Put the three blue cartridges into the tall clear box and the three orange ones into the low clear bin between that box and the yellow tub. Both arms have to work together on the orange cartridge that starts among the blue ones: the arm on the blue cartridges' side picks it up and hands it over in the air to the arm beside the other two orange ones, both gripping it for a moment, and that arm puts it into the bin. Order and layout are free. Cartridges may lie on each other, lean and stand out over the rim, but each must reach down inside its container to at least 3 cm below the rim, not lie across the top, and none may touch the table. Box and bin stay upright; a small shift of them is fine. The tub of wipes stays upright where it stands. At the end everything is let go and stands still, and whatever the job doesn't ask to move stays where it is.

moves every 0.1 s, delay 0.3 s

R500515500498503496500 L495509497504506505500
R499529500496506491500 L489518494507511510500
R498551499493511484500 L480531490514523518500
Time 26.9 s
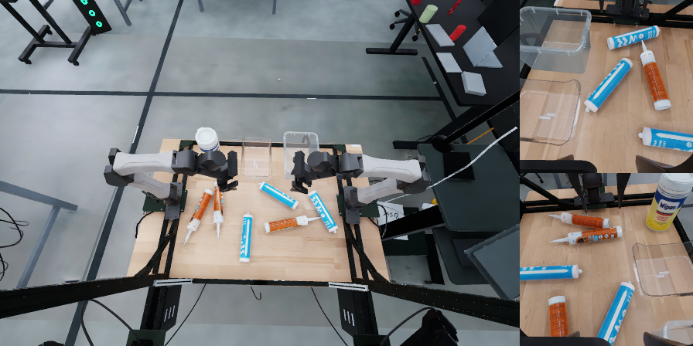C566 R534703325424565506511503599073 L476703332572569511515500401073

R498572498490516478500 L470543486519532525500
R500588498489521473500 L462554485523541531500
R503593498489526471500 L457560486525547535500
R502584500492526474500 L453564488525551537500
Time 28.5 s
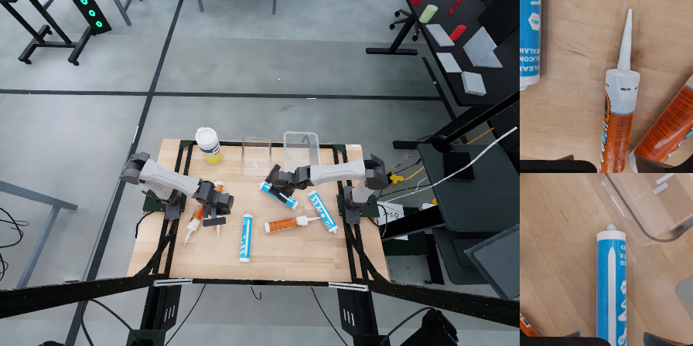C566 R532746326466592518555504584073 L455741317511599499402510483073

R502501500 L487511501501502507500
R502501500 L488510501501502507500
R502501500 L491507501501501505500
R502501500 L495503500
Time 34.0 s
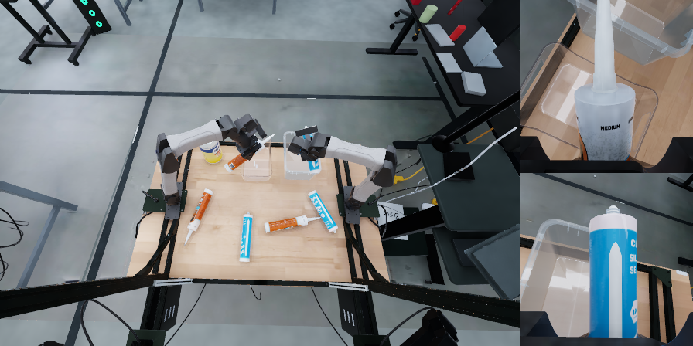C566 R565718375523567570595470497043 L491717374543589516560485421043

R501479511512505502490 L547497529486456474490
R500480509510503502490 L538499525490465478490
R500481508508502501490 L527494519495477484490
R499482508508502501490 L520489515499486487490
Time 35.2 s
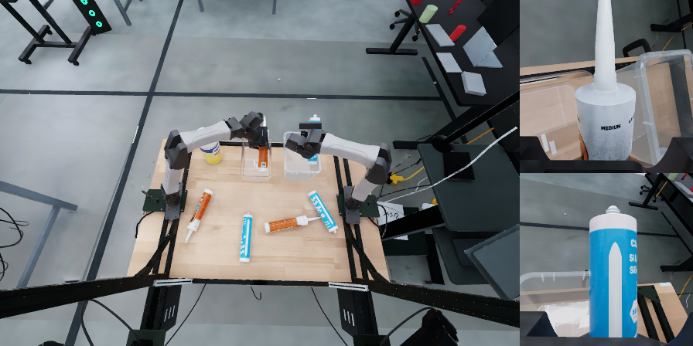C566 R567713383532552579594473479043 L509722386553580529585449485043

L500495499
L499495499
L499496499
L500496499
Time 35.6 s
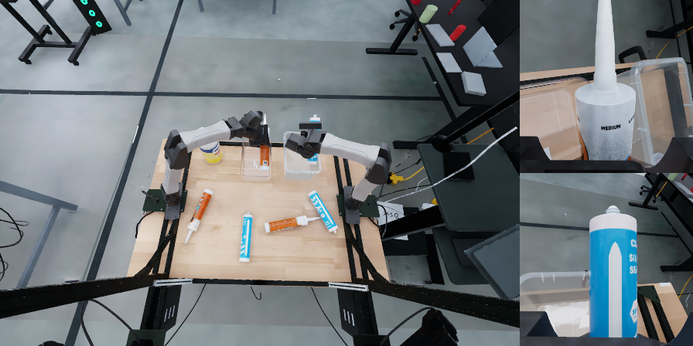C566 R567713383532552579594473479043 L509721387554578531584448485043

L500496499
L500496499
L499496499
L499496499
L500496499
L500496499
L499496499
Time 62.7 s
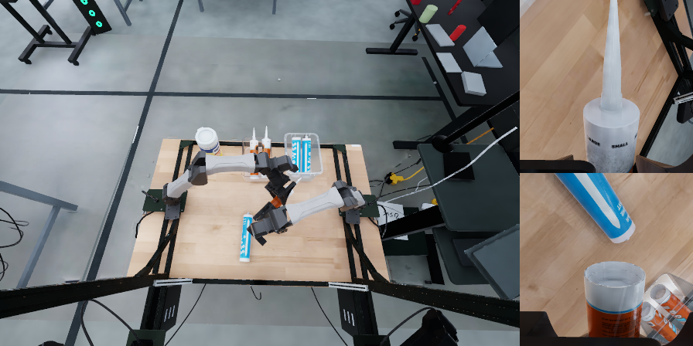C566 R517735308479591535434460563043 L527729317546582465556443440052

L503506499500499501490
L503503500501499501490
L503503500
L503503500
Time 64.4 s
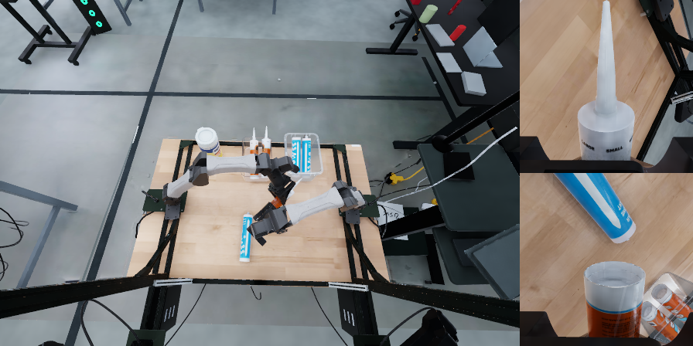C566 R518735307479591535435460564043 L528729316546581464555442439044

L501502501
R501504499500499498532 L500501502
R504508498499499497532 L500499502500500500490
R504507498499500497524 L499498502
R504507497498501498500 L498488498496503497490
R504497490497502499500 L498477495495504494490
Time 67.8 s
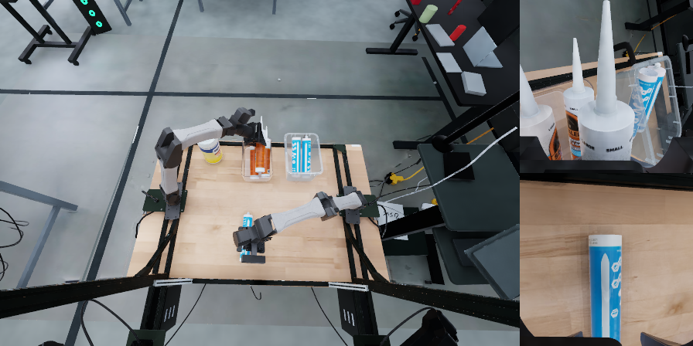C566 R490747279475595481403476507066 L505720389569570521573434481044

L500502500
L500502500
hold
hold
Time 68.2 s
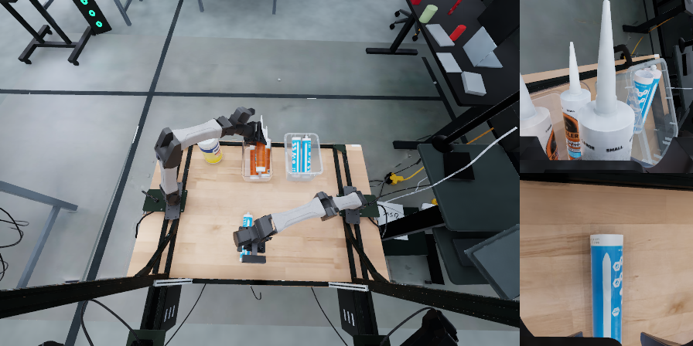C566 R490747279476595481403477507066 L505720389569569521572434481044

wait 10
R499513498 L501519500499499502490
R498527496500500499500 L501536500499499503490
R495536495 L502544501499498503490
R491536494499499502500 L501550501498498503490
R489535494 L501544501499498503490
R493536495 L503534501
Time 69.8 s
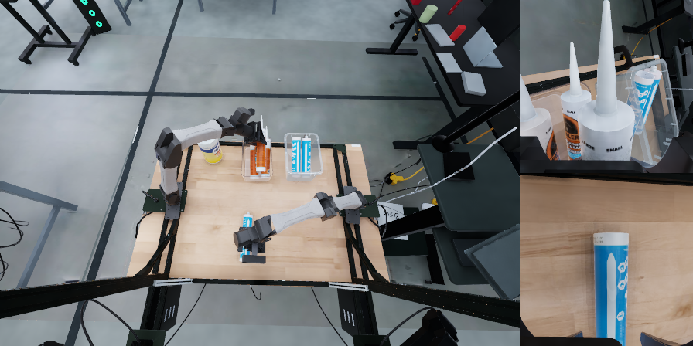C566 R490752279476595481403477507066 L505725390568570522573434482044

R492527495 L501529499499499502515
R493523495 L499530497498499503515
R496522496 L498526497498499503512
R499521497 L497524495498500504500
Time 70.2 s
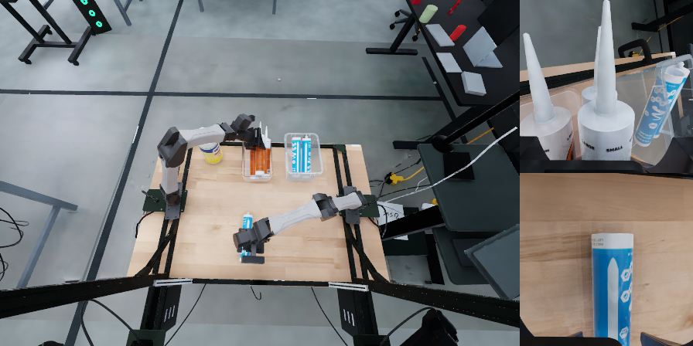C566 R489757278475595480403476507066 L504733390566572522575436483045

R501520498 L490504493499500503500
R501518498 L483485492500500501500
R501518498 L468465483
R502518498 L454447475
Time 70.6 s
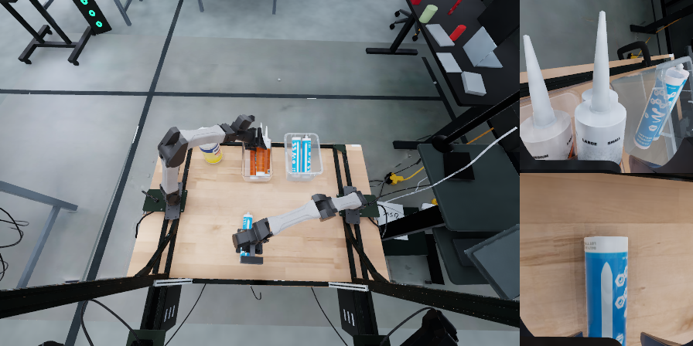C566 R487758278474594480404475508066 L504733390567571523574435484058

R503517499 L446442468500501501505
R503512499 L439454465498501504505
R501506500 L443486467495501509515
L451512470492501513511
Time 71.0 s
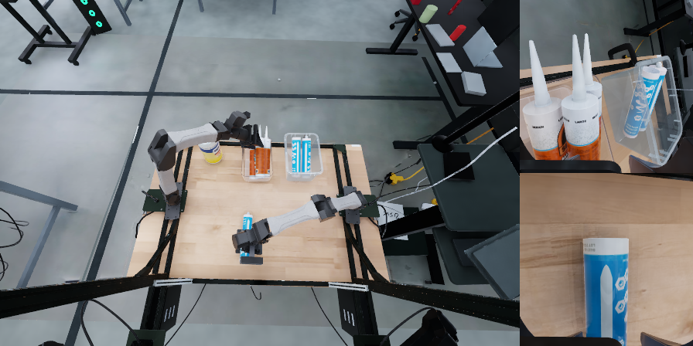C566 R487761278474595480403475507066 L497712385572564526569430480059

R498497500 L466532479491501515506
R498496500 L476539485490501515500
R498496500 L482538490492501513500
R499496500 L485535492493501511500
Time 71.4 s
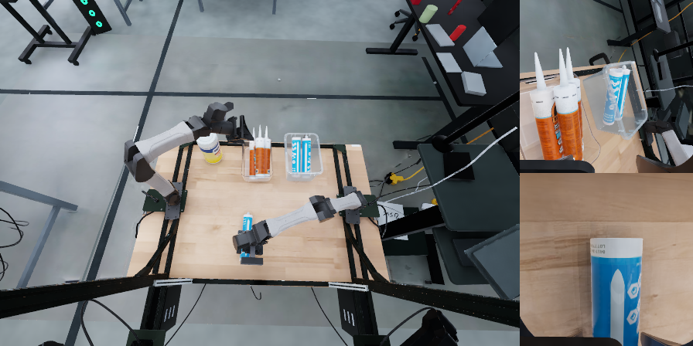C566 R488763278476595481403477507066 L486697379575560528566428478075

R498496500 L486533494494501511500
R499497500 L487532494494501510500
R499497500 L489527495495500509500
R499497500 L493520497496500506500
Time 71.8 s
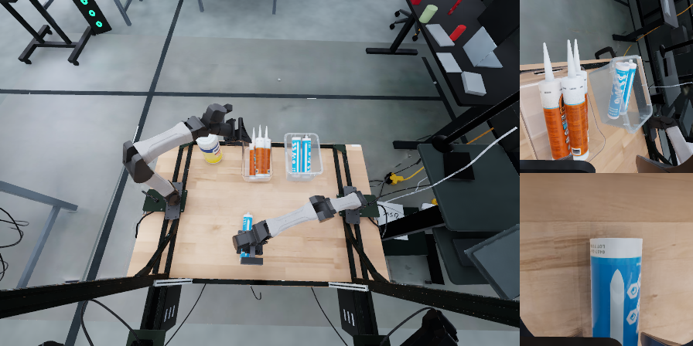C566 R488763278476595481403477507066 L484700377573564526569430480074

R499497500 L497511499498500504500
R499497500 L500506501
R499497500 L501503502
R499497500 L501501502
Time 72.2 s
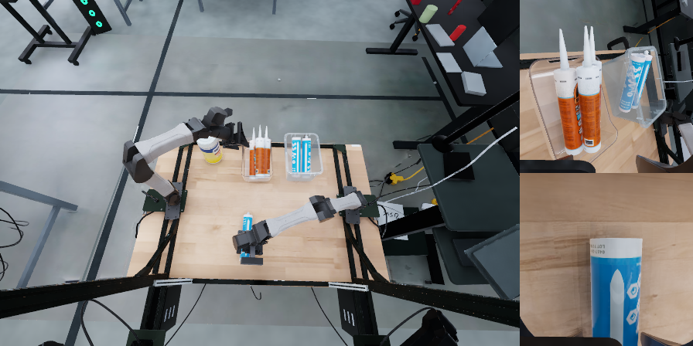C566 R488763277476595481403477507066 L481706376568570522574435483074

R499497500 L501499502
R499497500 L501498502
R499497500 L501498502
R499497500 L501498502
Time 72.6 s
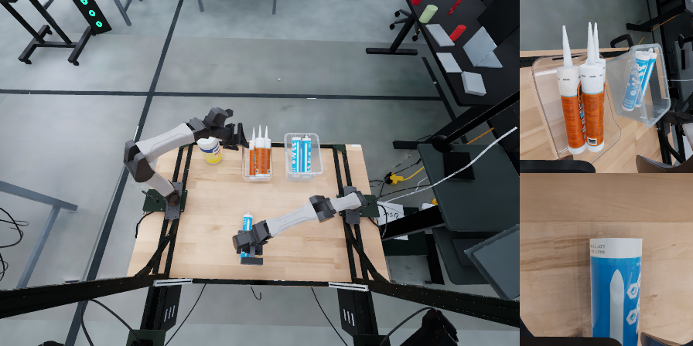C566 R488763277476595481403477507066 L481707376567571522574435483074

R499497500 L501498502
R499497500 L501498501
R499497500 L501498501
R499497500 L501498501
R499498500 L501498501
R500498500 L501498501
L501498501
L501498501
L501498501
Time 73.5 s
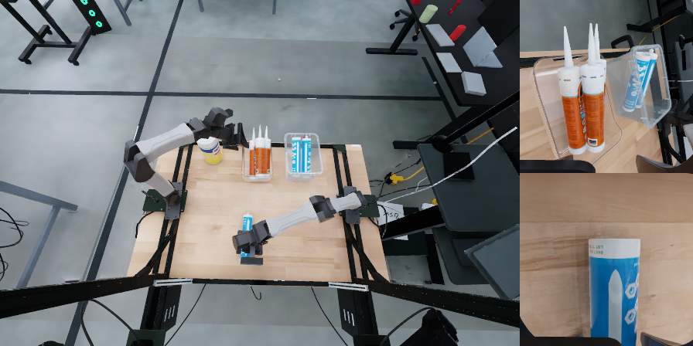C566 R488763277476595481403476507066 L481707376567571522574435483074

R501499498499500500467 L501498501
R503499497499500499467 L501498500
R503499497499500499480 L501498501
R504499498499500499490 L501498501
R503499498499500499491 L501498500
R503499498499500499491 L501498500
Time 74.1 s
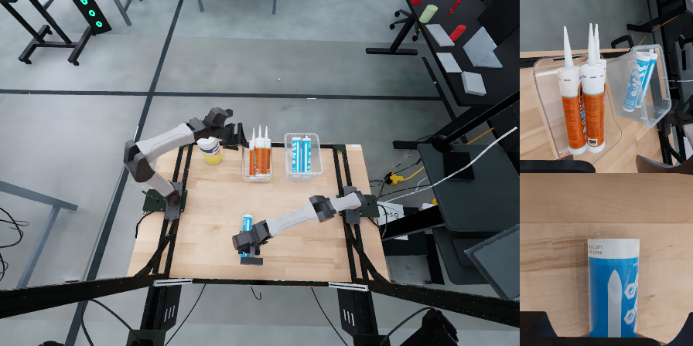C566 R488763277475595480403476507043 L481707376567571523574435483074

R502474501499500502490 L501498500
R500448505498500505490 L501498500
R511433519497513504490
R519420533497526504490
R527415548496539506490
R534421563497549505490
R542435572497555504490
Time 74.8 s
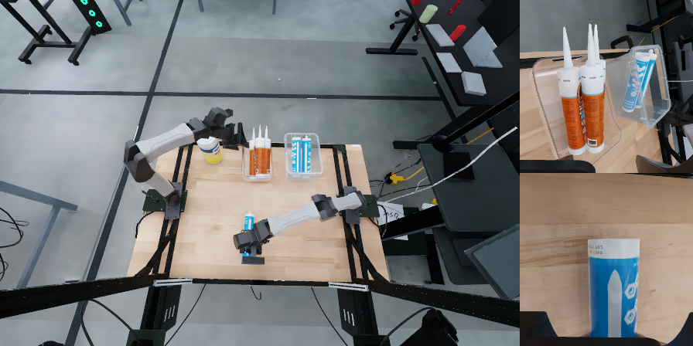C566 R492750280474594480404477517043 L481707376567571523574435483074

R545447574497558503490
R548456574497559504490
R549459573496560505490
R550462573496561508490
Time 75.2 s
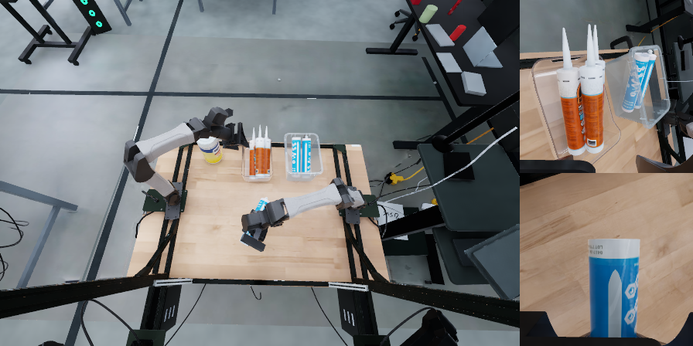C566 R502731297464593491421475556043 L481707376567570523574435483074

R551463573496561509490
R552467574497562511490
R552471573497562511490
R553477573498562512490
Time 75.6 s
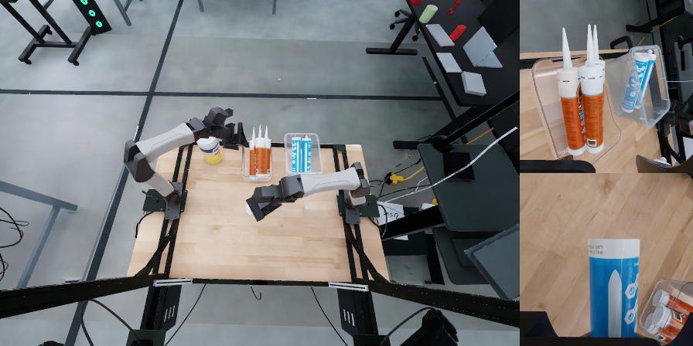C566 R518718321459590512474476593043 L481707376567570523574435483074

R554481572499562512490
R553485571500562514490
R552488571500562515490
R551493570502562517490
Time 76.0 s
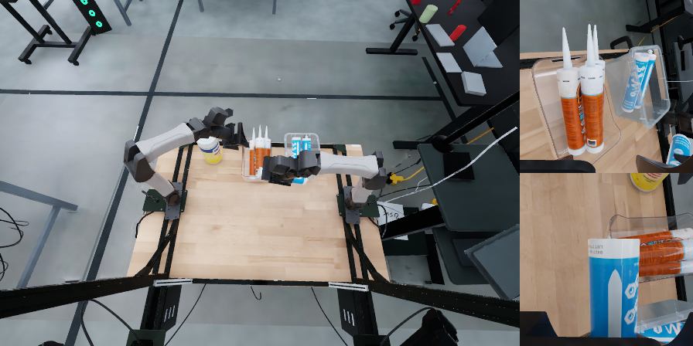C566 R532711345463587534536479591043 L481707376567570523574435483074

R549497569503562518490
R543502562505559519490
R536504556507555520490
R523504543508544518490
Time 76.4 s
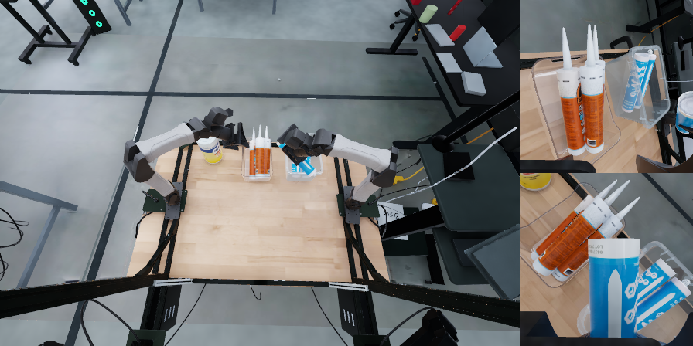C566 R547709365478583550580486558043 L481707376567570523574435483074

R514502532508535515490
R503497520507522512490
R498494513506513509490
R498494510506508506490
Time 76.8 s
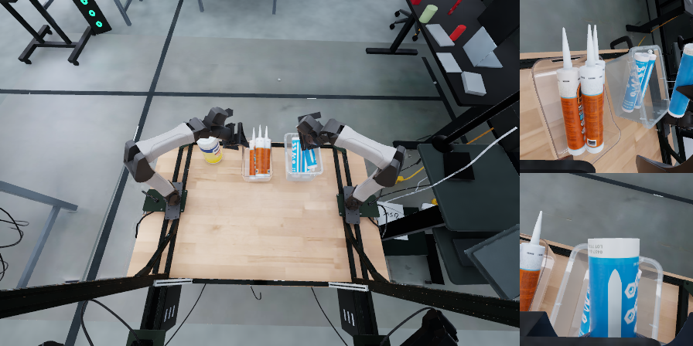C566 R559713380496580560599496511043 L481707376567570523574435483074

R499494508505505504490
R499495507505504503490
R500495507505504503490
R500495506504503502490
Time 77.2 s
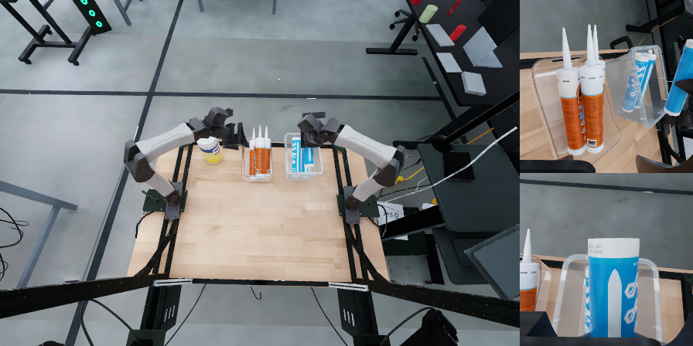C566 R558713382496579561600500506043 L481707376567570523574435483074

R500496505503502502490
R500497503
R500499502
hold
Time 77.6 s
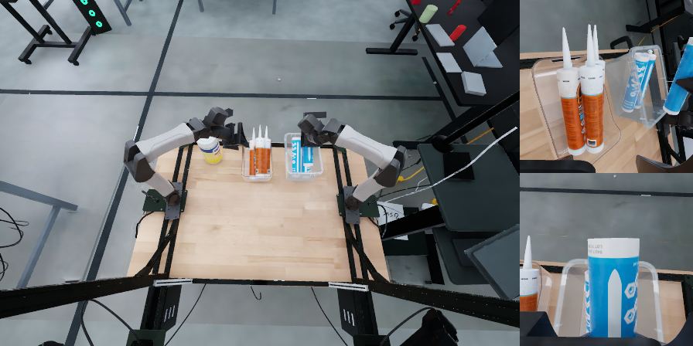C566 R558711383496577564600502503043 L481707376567570523574435483074

hold
hold
hold
hold
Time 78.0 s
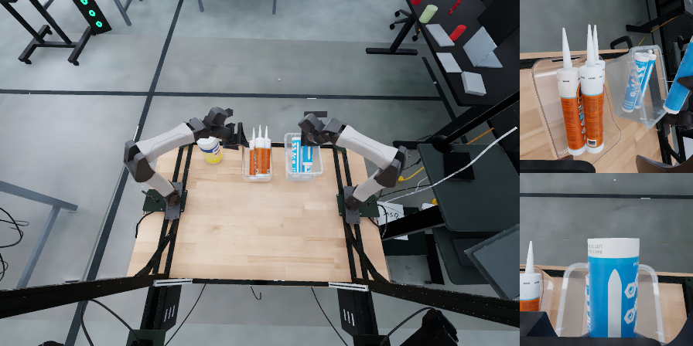C566 R558711384496576565600503503043 L481707376567570523574435483074

R500512499
R500524499
R500541499
R498550501
R495546503
R491536505503500503490
R489525505502500503490
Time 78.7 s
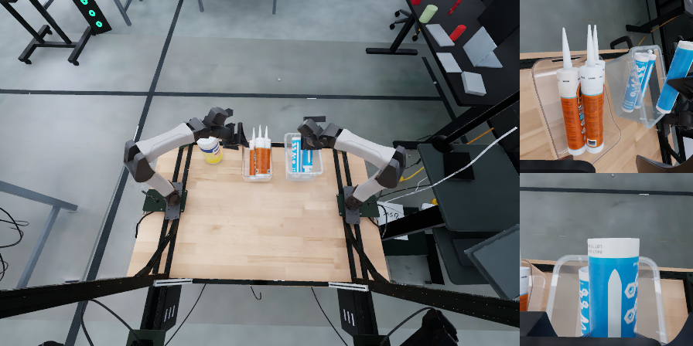C566 R560723382499578563600499502043 L481707376567570523574435483074

R489521505
R493519503499500500516
R497521499497499497516
R498516498497499497513
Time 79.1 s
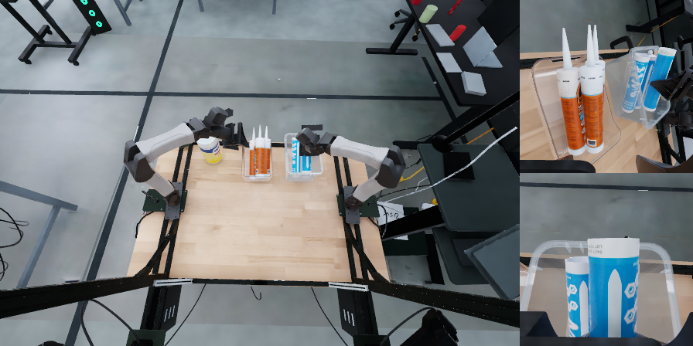C566 R560733383498576565600501502043 L481707376567570523574435483074

R500516496496499496500
R502499489496499497500
R504483483497498498500
R518466470496498498500
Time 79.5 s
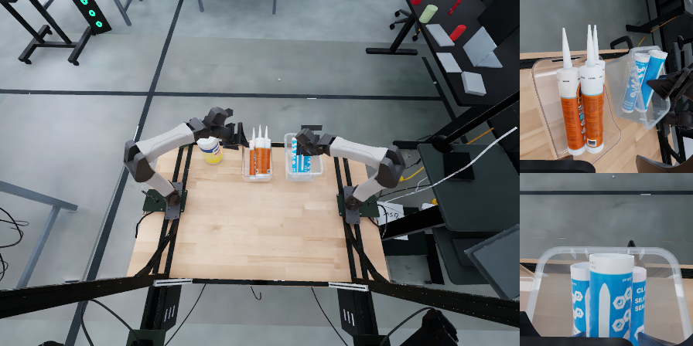C566 R558733384496574567600504501058 L481707376567570523574435483074

R529452459497498498500
R543453451496499496507
R552463447494500493507
R550482453492500490514
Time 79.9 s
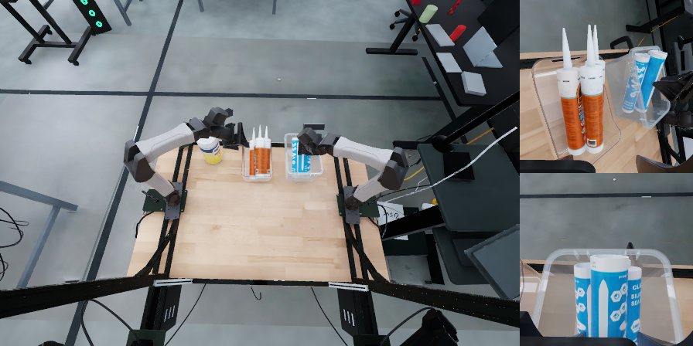C566 R561722380493572569600507502058 L481707376567570523574435483074

R544495461491500489509
R530505473491500489506
R518509482492499490500
R510510487492499492500
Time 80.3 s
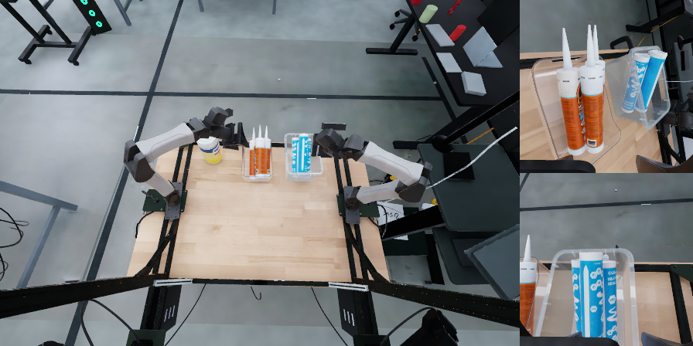C566 R573708369492571570599510502075 L481707376567570523574435483074

R506509490493499493500
R504508491494499494500
R503508492494498494500
R502507493495498495500
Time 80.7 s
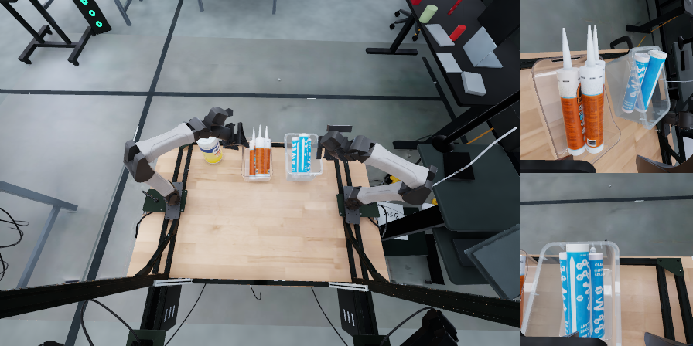C566 R577708366495572569600507501075 L481707376567570523574435483074

R501506494496498496500
R500504495497499498500
R499502497
hold
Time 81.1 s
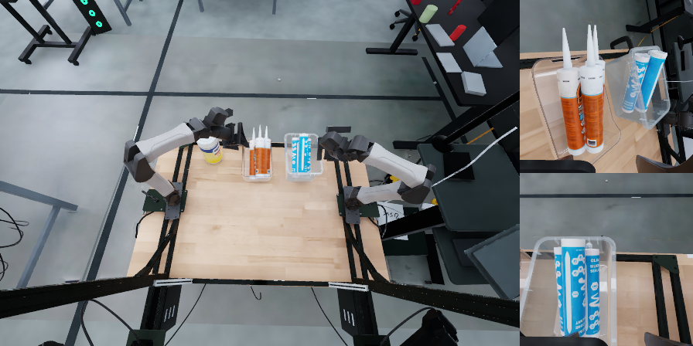C566 R578710365498575566600502501075 L481707376567570523574435483074

hold
hold
hold
hold
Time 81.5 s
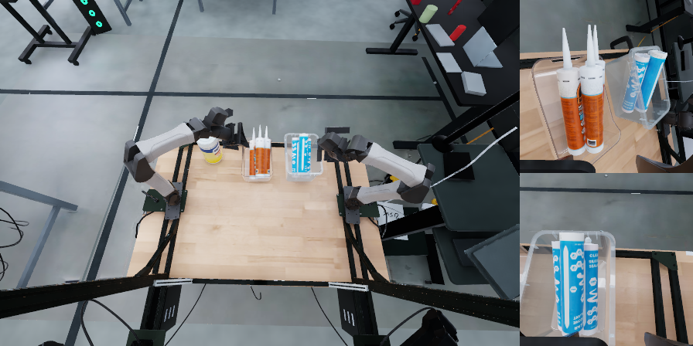C566 R578711364498576565600501502075 L481707376567570523574435483074

hold
hold
hold
hold
